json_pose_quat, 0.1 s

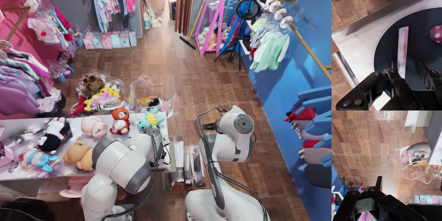R 345 -311 412, 48 0 -88, -1 100 0, 88. L 363 4 19, 0 0 -100, 41 91 0, 36. Camera -136 -31 1270, 57 -3 -82, -6 -100 0
{"right": {"position": [0.345, -0.311, 0.412], "rotation": [0.249, -0.005, 0.969, -0.001], "gripper": 0.088}, "left": {"position": [0.363, 0.004, 0.019], "rotation": [0.000, 0.211, 0.977, 0.001], "gripper": 0.036}}

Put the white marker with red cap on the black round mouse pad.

{"left": {"position": [0.362, 0.004, 0.021], "rotation": [-0.001, 0.207, 0.978, -0.001], "gripper": 0.035}}
